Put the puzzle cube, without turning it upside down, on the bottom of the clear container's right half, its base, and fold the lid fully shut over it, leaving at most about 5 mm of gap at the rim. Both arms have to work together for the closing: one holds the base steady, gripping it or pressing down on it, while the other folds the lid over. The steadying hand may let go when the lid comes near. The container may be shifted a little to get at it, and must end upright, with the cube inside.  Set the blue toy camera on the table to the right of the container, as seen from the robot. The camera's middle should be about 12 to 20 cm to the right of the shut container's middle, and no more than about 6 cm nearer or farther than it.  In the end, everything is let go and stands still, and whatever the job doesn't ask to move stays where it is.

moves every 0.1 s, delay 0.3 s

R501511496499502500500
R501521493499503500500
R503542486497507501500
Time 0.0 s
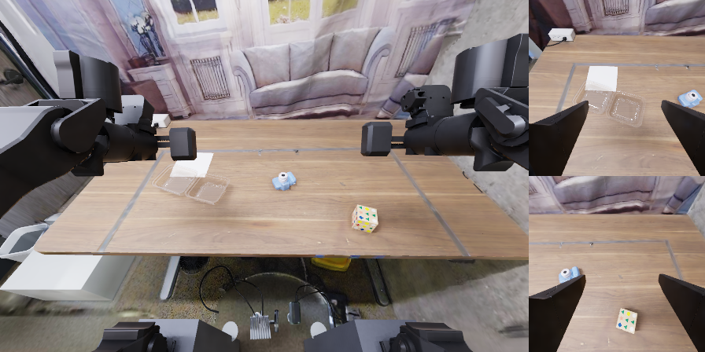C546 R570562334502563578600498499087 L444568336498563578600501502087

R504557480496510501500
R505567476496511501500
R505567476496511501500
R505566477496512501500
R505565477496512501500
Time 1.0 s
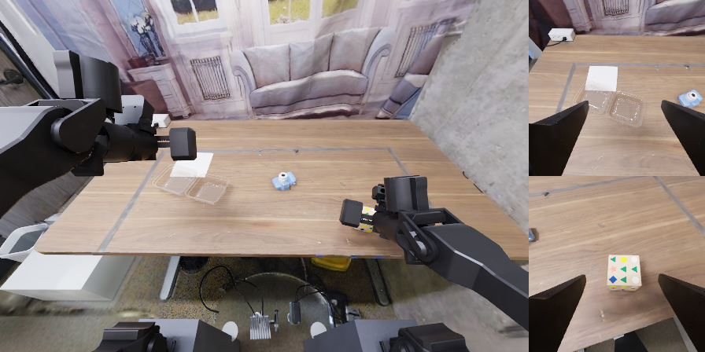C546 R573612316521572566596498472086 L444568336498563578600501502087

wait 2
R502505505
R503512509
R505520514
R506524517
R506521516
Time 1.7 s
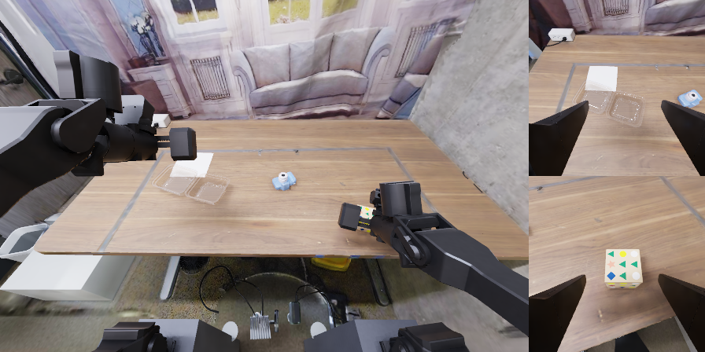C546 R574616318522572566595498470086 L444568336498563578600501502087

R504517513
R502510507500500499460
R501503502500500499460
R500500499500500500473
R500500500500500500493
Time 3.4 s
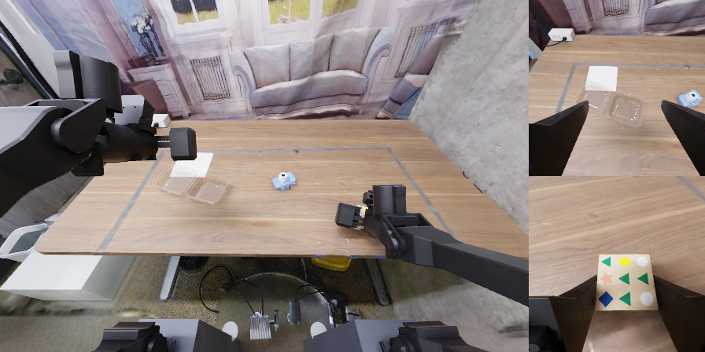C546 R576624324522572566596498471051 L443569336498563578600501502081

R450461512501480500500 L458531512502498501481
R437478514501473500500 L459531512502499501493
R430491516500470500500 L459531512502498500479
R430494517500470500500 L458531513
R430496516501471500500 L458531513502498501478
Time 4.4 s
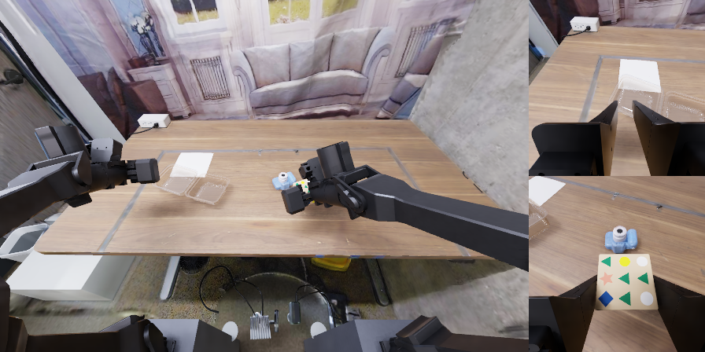C546 R521606337469572562588498548051 L404599346491558581600501510019

R430500516500480500500 L491538503500500500492
R430501516500480500500 L496528501
R431501516501480500500 L500513501
R431501516501480500500 L500504500
R432502515501481500500
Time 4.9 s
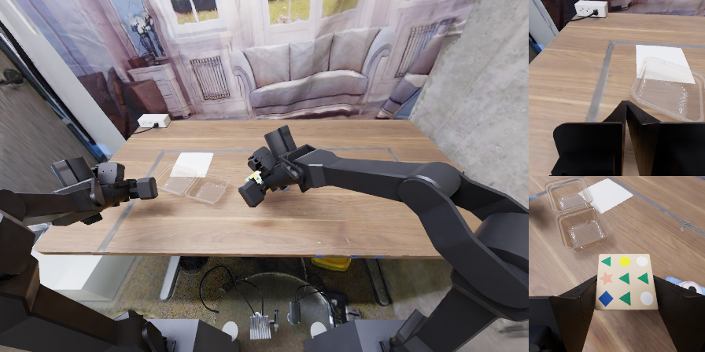C546 R486607345447572545563498578051 L396618349490558581599501511000

R434502514500481500500
R451501511500486500500
R468500507501491500500
R486500504500496500500
R495499501
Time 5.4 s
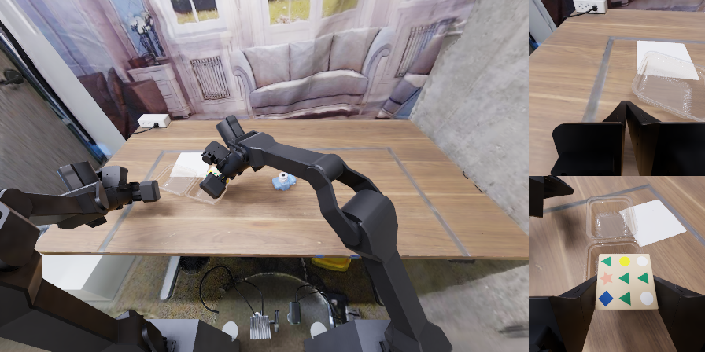C546 R454609352436572526534497594051 L396619349490558581599501511000

hold
R500498501
hold
hold
hold
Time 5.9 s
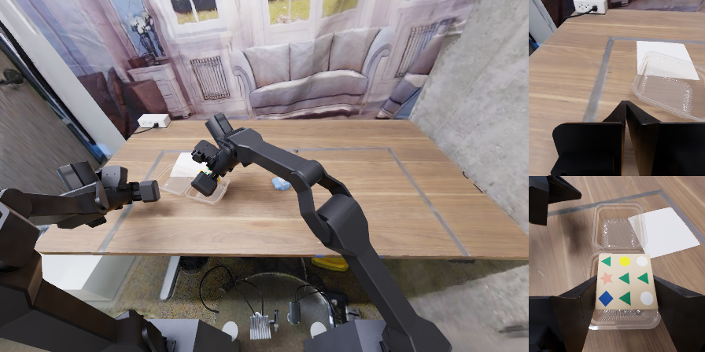C546 R451610353435573523532498595051 L396619349490558581599501511000

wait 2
R498506501
R495513502
R494521502
R495525502
R496522501
R498518501
R499516500
R500515501
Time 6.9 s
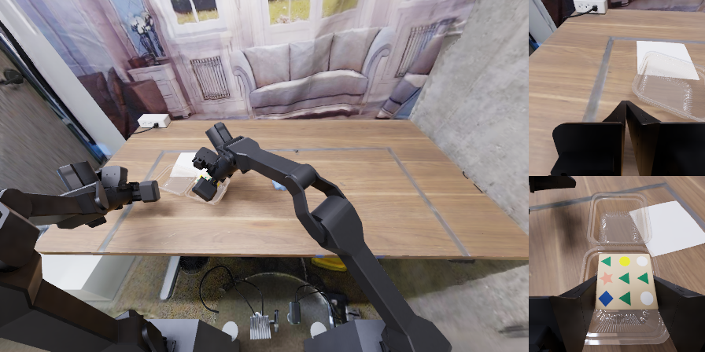C546 R449619354435572523531497595051 L396619349490557581599501511000

R500509500500500500515
R500503500500500500515
R500500500500500500509
hold
hold
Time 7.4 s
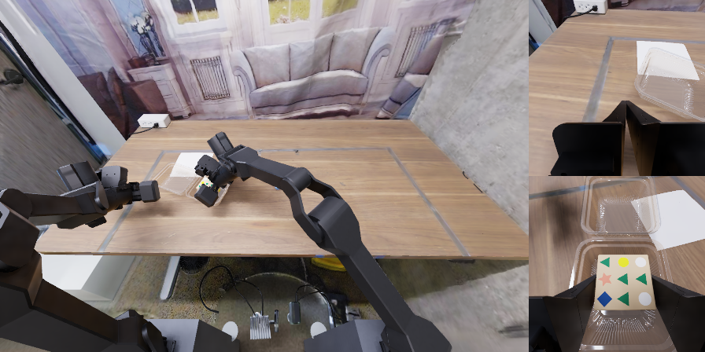C546 R448624354435572524531497595068 L396619349490557581599501511000

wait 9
R502490500
R504481499
R504474498
R504475499
R505485502500504500500
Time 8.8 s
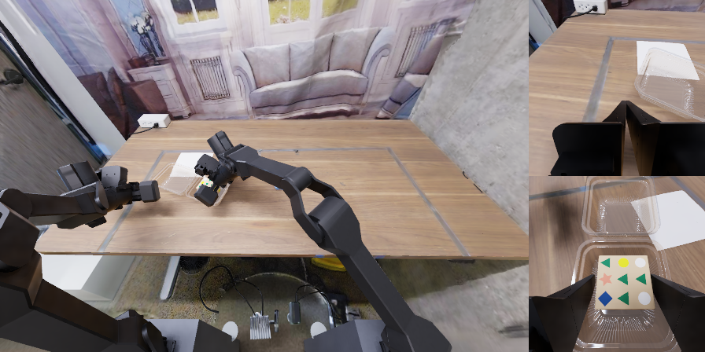C546 R449620354435572523531498595064 L396619349490557581599501511000

R508496504500508500500
R516502510500516500484
R523504514499523500484
R527502517499526500482
R528502517499526500492
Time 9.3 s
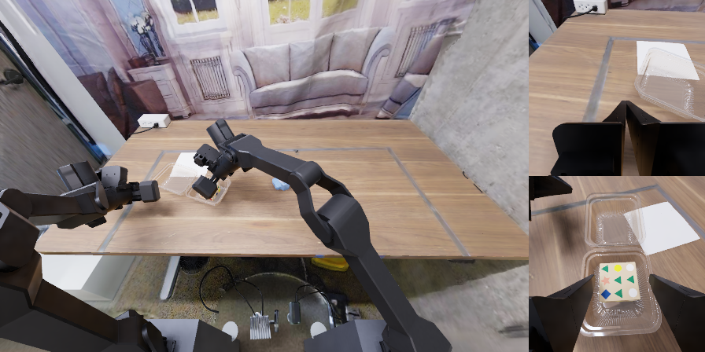C546 R452614355438572530541497591053 L396619349490557581599501511000

R520501512499520500490
R513500508499513500500
R506510504500506500500
R502521501
R500525500
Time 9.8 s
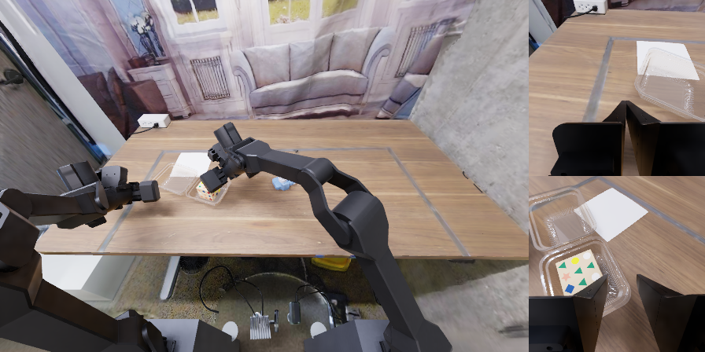C546 R464615362454573550572498569028 L396619349490557581599501511000

R500525501
R500515501500500500470
R500506500500500499470
R500500500500500499485
R500499500500500500495
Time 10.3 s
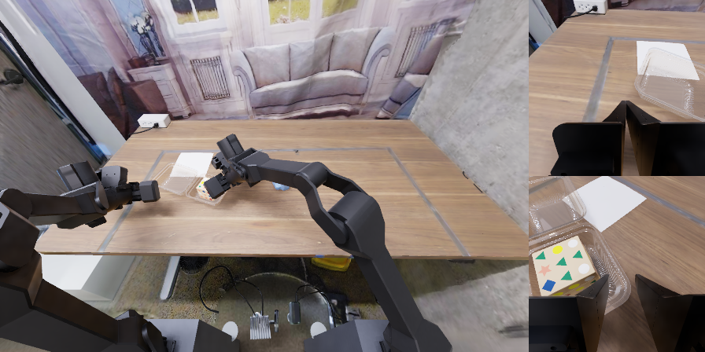C546 R464625362455573551573498568015 L396619349490557581599501511000

R501501500500500500495
hold
hold
hold
hold
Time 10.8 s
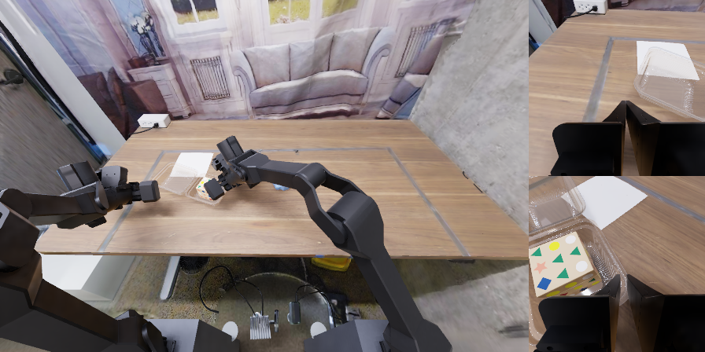C546 R464624362455573551573498568005 L396619349490557581599501511000

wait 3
L507509502500501500500
L513517504
L521528508500504500500
L525532511500506500500
L522523515500508500500
L515512517500508500500
L506493511500505500500
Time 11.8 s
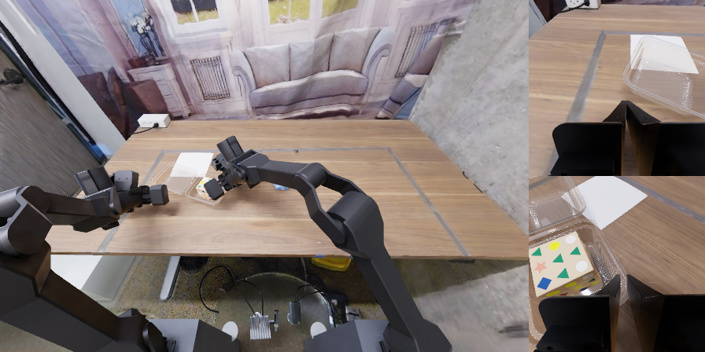C546 R464625362455573551573498568005 L403628352494557582600502506000

L502481502
L504469497
L508463496500502500500
L514462494500503500500
L519465491500504500500
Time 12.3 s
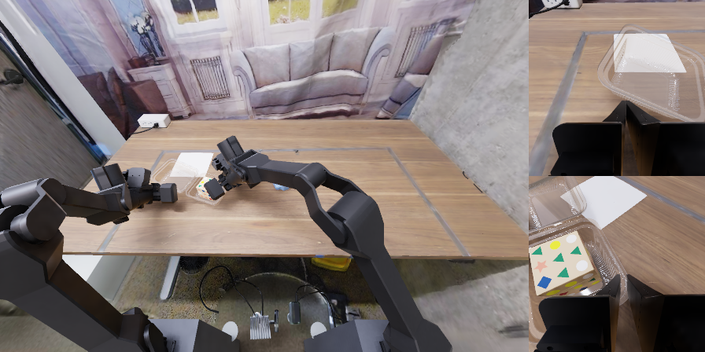C546 R464625362455573551573498568005 L407624355500557582600502499000

L527471489500506500500
L531475488500507500500
L535482487500508500500
L536487486500508500500
L532494488500506500500
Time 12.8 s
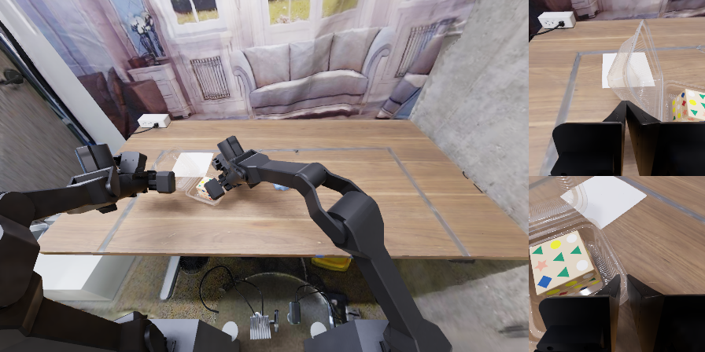C546 R464625362455573551573498568005 L418607351506557582600502491000

L527498489500504500500
L515501494
L505501498
hold
hold
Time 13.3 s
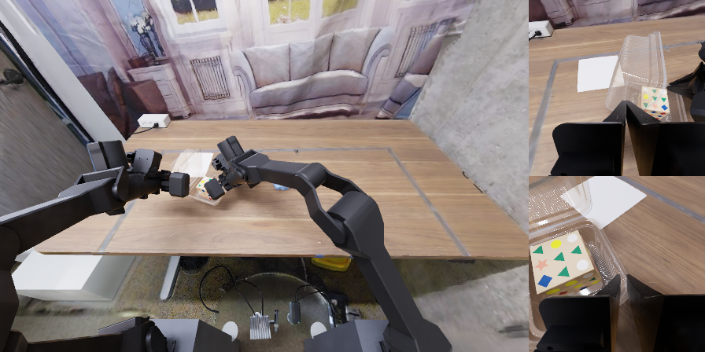C546 R464625362455573551573498568005 L432604346514557581598502481000

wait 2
R500500500500500500524 L489498502497499500500
R499499501500500500524 L477494505496498501500
R500492500499500500520 L472491507495498501500
R500483500 L474493507495498501500
R500480500 L489497513497500500500
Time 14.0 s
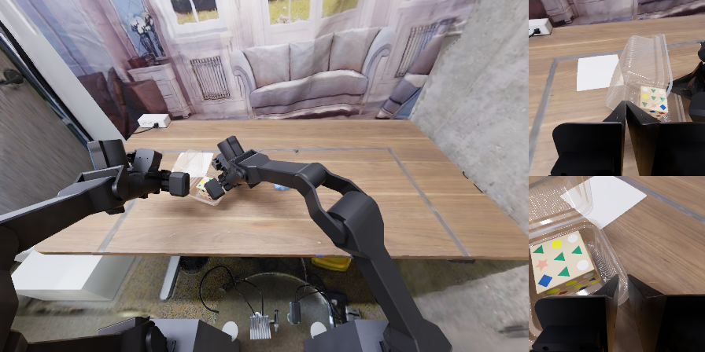C546 R464625362455573551573498568030 L427603347512559580599502483000

R500480500 L504500520499503500500
R511485500500501500500 L519501526499507500500
R523491499499502499500 L524501528499508500500
R546494498496505497514 L533502514496512502500
R563492496494507496514 L538505499493515503500
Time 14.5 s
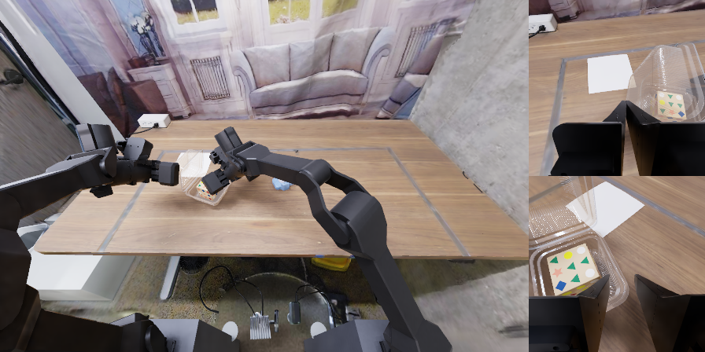C546 R465616362455574550573498568029 L424601355514563576598502480000

R573494495491512495514 L540509489492515503500
R574499494489515493507 L539511487493513503500
R574502494488516492512 L535517488493508503500
R573503494488516492507 L530522489494504503500
R555503495491512494508 L519521493496501502500
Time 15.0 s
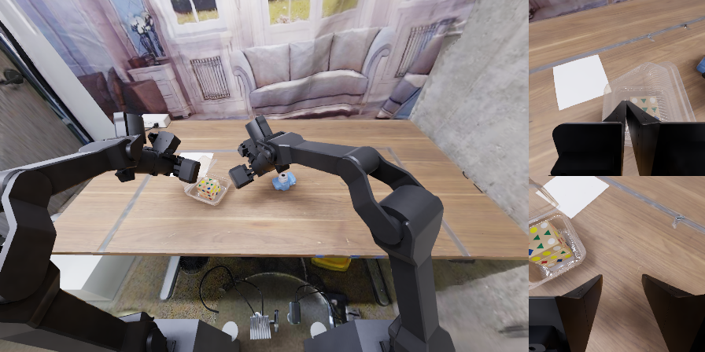C546 R491613361466581548581499558049 L441604356527570566592502461000

R536502496493508496500 L511520497
R515501498497503498500 L506517500
R505499500 L505517500
L502509500
L501505499
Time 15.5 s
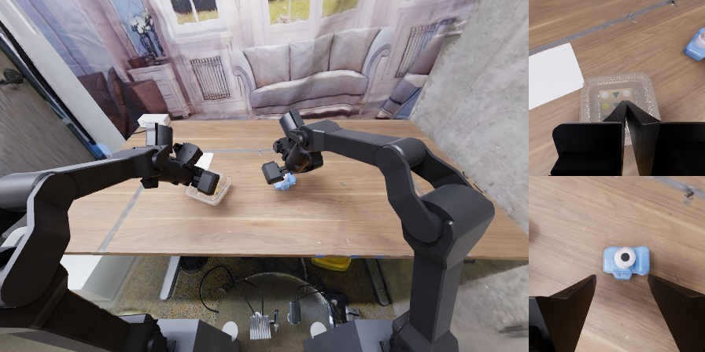C546 R519614359485591539592498540062 L452614352528575560589502455000

L500504498
L500504498
L500504498
L500504498
L500505498
L500504498
L500504498
L500504498
L500504498
L500505498
L500505498
L500504498
R498504506 L500496498
R496509513 L500487498
R493517518 L498473496500499499514
R492522520 L496465493501498499506
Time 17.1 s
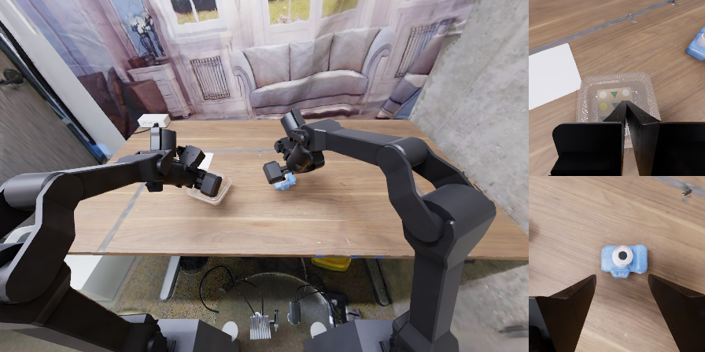C546 R518614359485591539592498540062 L453615353528575560589503455000

R493522515 L488469478501488499516
R496519510 L480476465501478499507
R498510505500500500460 L473480456501472499528
R499503502500500500460 L472481453502472499513
R499501500500500500474 L478486464501479499514
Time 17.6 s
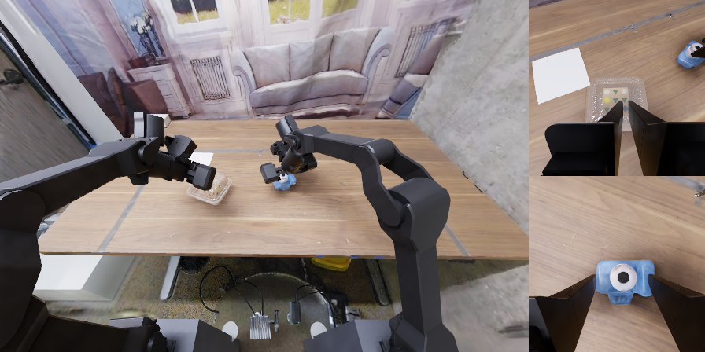C546 R515624367485591539592498540062 L448601344519574564595502470022

R500502500500500500491 L486492476501486499500
R500501500500500500492 L494497489500494500500
R501501499500500500492 L498499496
hold
hold
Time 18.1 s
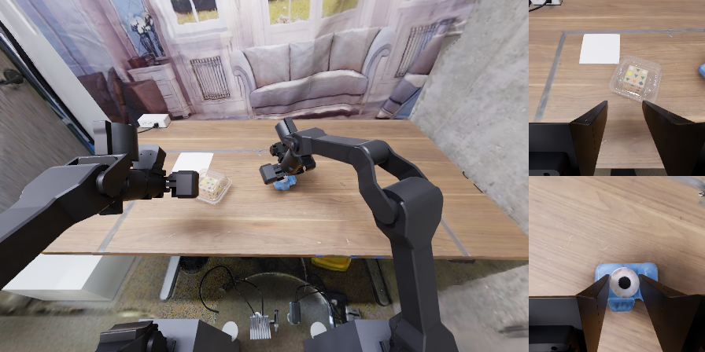C546 R515624368485591540592498540030 L439594329498573569600502502041

hold
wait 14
R498492500
R497483499
R487472496
R476466491501499501490
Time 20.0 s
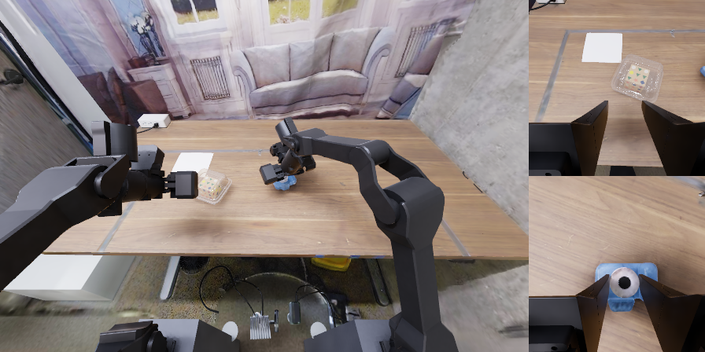C546 R515624367485591539592498540030 L439594329497573568600502502040

R458476484500498501490
R448489480500498501490
R452503482501498500490
R461509486
R477514494
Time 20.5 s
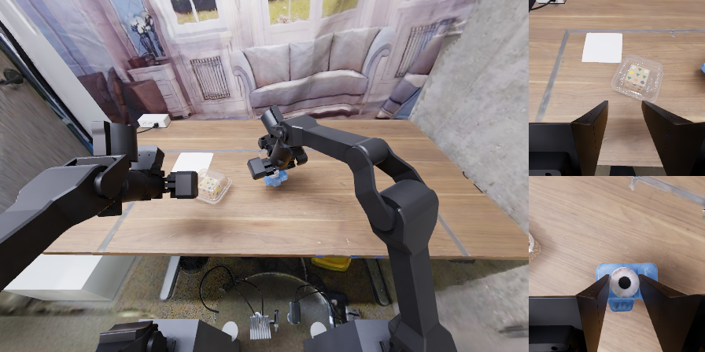C546 R500615361484591538590498543030 L439594329497573568600502502040

R486517497501500501490
R493518499
R496516500
R497507501
R499500502
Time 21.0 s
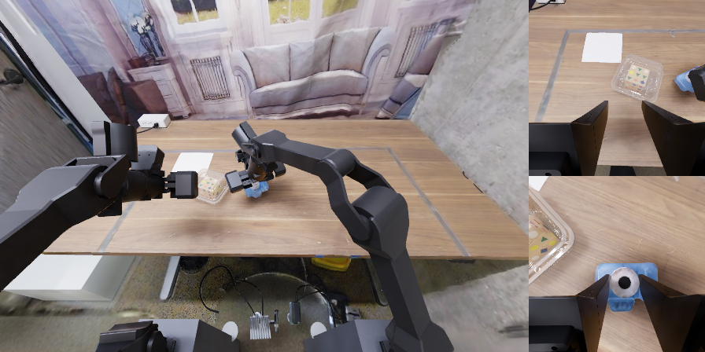C546 R489623356484591538590498544030 L439594329497573568600502502040

hold
hold
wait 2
R499500500500500500529
R500500500499500500529
R500499501500500500521
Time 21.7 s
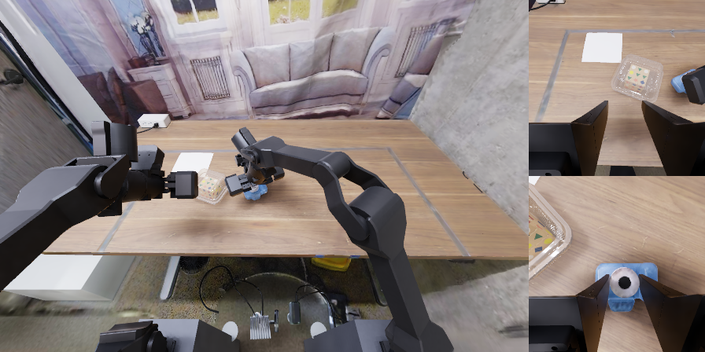C546 R488625356483591539590498544030 L439594329497573568600502502040

hold
R500497501
R499497500
R501488498
R503478494
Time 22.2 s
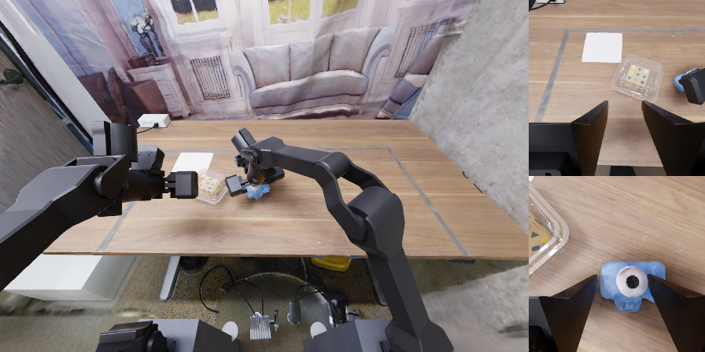C546 R488625356484591538590498544059 L439594329497573568600502502040

R511459483503500502508
R517445473506500504508
R525446465509500505518
R529451462511500505513
R523466470509500504511
R515475480507500503500
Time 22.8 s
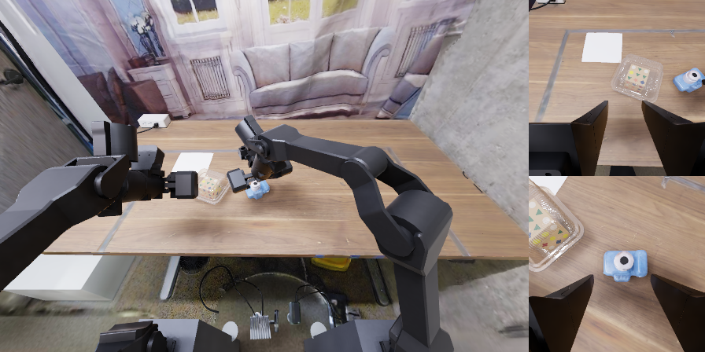C546 R495606346480588543590498544075 L439594329497573568600502502040

R507487491504500502500
R502494497
R500497500
R500497500
R500497501
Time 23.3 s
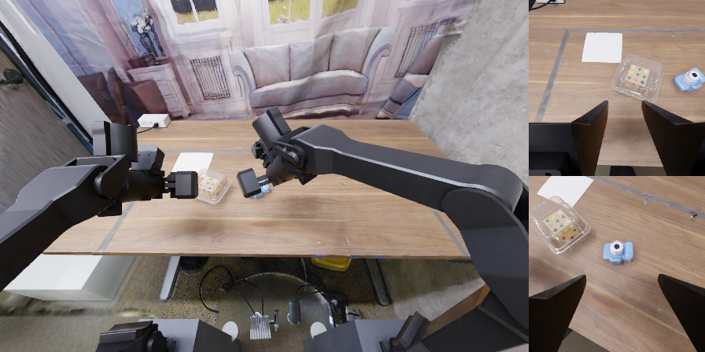C546 R502596337477582552590498544086 L439594329497573568600502502040

R500498500
R500497500
R500497500
R499497500
R499497500
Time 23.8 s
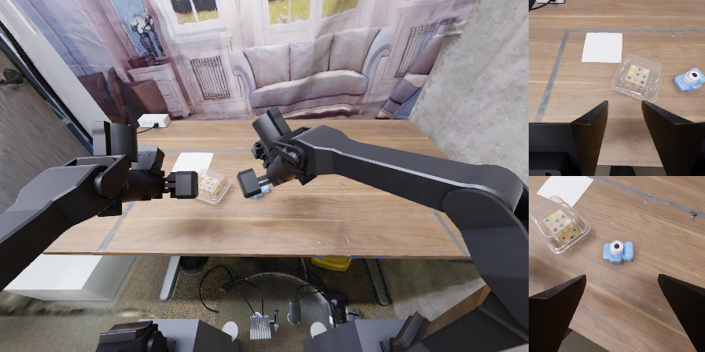C546 R502596337477582552590498544086 L439594329497573568600502502040

R500497501
R500497501
R500496501
R499497500
R500497501
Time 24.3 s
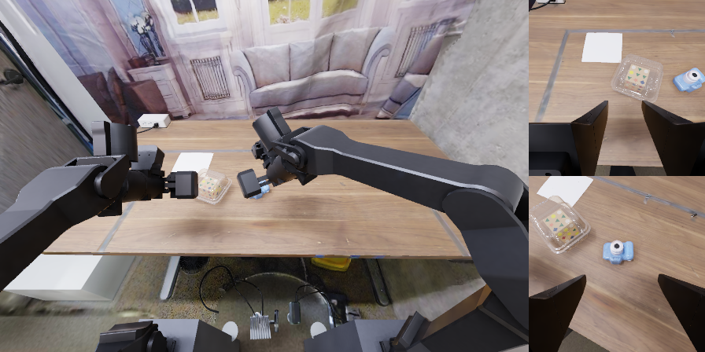C546 R502596337477582552590498544086 L439594329497573568600502502040

R500497501
R500497500
R500497500
R500498501
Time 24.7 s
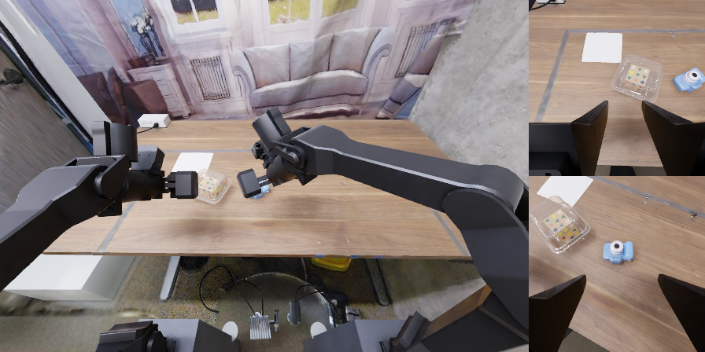C546 R502596337477582552590498544086 L439594329497573568600502502040

R499497500
R499497500
R499496501
R499497500
R499497500
done
